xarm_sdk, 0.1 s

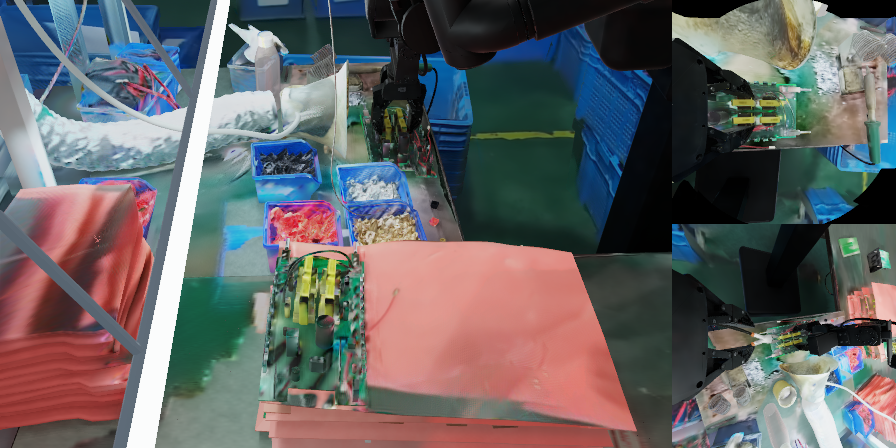R 336 -321 196, 4 49 -87, 100 -8 0, 38. L 351 -120 37, 3 -25 -97, -99 -13 0, 57. Camera 389 1112 800, 6 -76 -64, -100 -7 0
right.set_servo_cartesian([336.0, -321.3, 195.6, -179.8, -29.7, 85.1])
right.set_gripper_position(301)
left.set_servo_cartesian([350.9, -119.8, 37.2, 179.8, -14.8, -82.5])
left.set_gripper_position(446)

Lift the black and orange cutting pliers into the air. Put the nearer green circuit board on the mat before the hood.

right.set_servo_cartesian([336.2, -321.1, 195.8, -179.8, -29.7, 85.2])
right.set_gripper_position(0)
left.set_servo_cartesian([351.2, -122.0, 32.3, 179.9, -15.1, -82.6])
left.set_gripper_position(126)
